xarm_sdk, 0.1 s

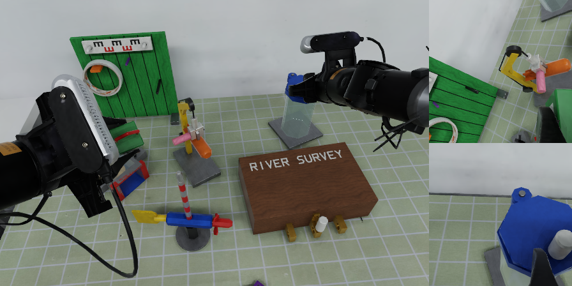R 523 -161 182, 80 6 -60, 8 -100 1, 37. L 288 167 294, 72 -47 -52, -69 -37 -62, 34. Camera 18 34 588, 66 3 -75, -1 -100 -5
right.set_servo_cartesian([523.2, -161.4, 181.5, 179.5, -53.3, 5.0])
right.set_gripper_position(318)
left.set_servo_cartesian([288.0, 167.0, 294.5, -129.7, -35.7, -97.1])
left.set_gripper_position(286)

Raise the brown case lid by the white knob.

right.set_servo_cartesian([490.8, -157.8, 183.8, 179.1, -50.3, 5.4])
right.set_gripper_position(326)
left.set_servo_cartesian([288.0, 166.9, 294.4, -129.8, -35.7, -97.1])
left.set_gripper_position(0)
